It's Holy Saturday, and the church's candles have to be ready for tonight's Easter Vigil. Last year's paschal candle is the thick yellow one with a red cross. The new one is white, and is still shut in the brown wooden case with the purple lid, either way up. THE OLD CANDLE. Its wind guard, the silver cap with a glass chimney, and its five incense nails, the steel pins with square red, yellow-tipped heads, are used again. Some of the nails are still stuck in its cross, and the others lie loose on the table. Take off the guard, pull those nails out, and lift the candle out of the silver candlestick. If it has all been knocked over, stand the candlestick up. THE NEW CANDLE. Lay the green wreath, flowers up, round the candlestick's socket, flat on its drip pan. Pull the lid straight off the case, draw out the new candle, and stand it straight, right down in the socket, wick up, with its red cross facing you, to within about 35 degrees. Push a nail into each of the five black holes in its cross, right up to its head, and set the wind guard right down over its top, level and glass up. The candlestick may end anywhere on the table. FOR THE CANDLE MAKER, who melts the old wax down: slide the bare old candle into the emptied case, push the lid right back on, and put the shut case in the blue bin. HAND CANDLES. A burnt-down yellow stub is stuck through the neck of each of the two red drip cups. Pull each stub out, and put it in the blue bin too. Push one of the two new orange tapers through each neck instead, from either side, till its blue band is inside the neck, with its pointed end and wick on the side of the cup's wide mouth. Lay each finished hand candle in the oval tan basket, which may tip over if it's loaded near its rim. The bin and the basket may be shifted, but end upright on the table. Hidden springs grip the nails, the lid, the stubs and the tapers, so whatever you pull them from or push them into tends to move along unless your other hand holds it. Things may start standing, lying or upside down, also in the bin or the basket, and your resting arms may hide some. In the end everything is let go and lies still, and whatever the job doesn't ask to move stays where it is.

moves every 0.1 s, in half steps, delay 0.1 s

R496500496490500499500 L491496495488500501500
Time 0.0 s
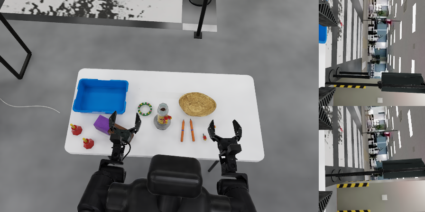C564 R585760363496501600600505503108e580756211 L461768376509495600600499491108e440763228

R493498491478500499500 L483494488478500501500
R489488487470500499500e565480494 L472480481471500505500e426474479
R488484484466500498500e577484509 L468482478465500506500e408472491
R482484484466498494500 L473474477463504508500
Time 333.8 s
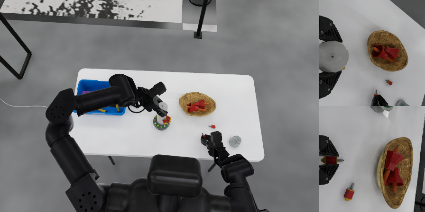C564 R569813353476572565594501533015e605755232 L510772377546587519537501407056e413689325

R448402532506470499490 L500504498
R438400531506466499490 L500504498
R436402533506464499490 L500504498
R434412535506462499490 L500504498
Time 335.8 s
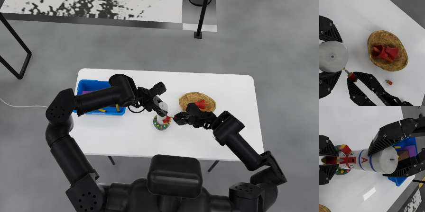C564 R525784369437572530541498591016e615742281 L510772377546587519537501407056e413689325

R483494508502496500490 L500504498
R483494508 L500504498
R491494507 L500504498
R496494504 L500504498
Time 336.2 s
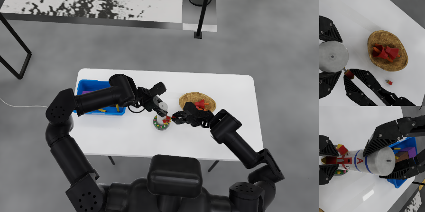C564 R523784369437572529540498592016e613742283 L510772377546587519537501407056e413689325

R498494504 L500504498
R498494504 L500504498
R498494504 L500504498
R498496502 L500504498
L500504498
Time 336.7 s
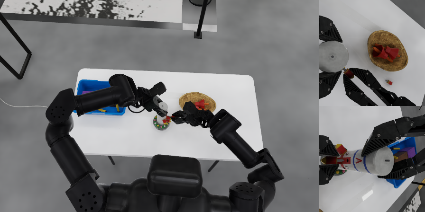C564 R523784370437572529540498592016e613742284 L510772377546587519537501407056e413689325

L500504498
L500504498
R496498504 L500504498
R489498505 L500504498
R492500503 L500504498
R494504503 L500504498
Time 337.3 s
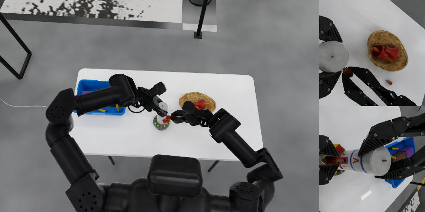C564 R521783370436571529539498592016e612742285 L510772377546587519537501407056e413689325

R496504504 L500504498
R492502503 L500504498
R491502505 L500504498
R487502507 L500504498
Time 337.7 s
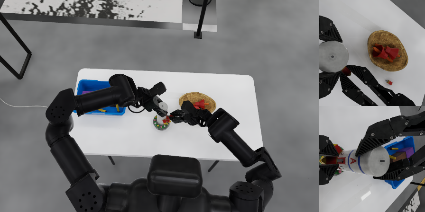C564 R520784371436571529539498592016e610743286 L510772377546587519537501407056e413689325

R485500506 L500504498
R487500505 L500504498
R487498505 L500504498
R483498506 L500504498
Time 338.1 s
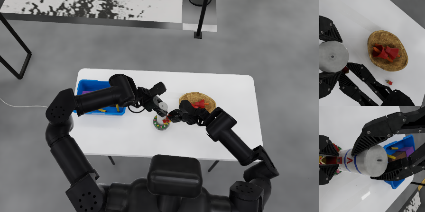C564 R518784372437572529540498592016e609743287 L510772377546587519537501407056e413689325

R485498504 L500504498
R492498503 L500504498
R494498501 L500504498
R494498501 L500504498
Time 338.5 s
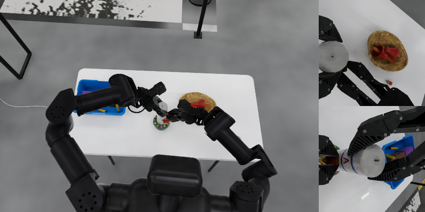C564 R516784373437572529540498592016e608743288 L510772377546587519537501407056e413689325

R494498501 L500504498
R496498502 L500504498
R496498500 L500504496
R496498500 L500504496
R496498500 L500504496
R496498502502498502519 L500504496
R496498502502498502519 L500504496
R496498500500500502516 L502504496
R498502496498500500507 L502504496
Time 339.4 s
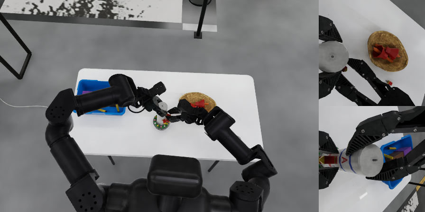C564 R516784373436571529539498592031e608743288 L510772377546587519537501407056e413689325

L500504496
L500504496
L500504496
L500504496
L500504496
L500504496
R525492491 L500504498
R550484482 L500504496
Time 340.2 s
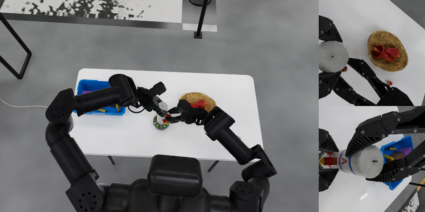C564 R517783372436571528538498592033e610742287 L510772377546587519537501407056e413689325

R570494488500500498500 L500504496
R573508492500498496500 L500504498
R571516494498498496500 L500504498
R571524498498496496500 L500504496500508502490
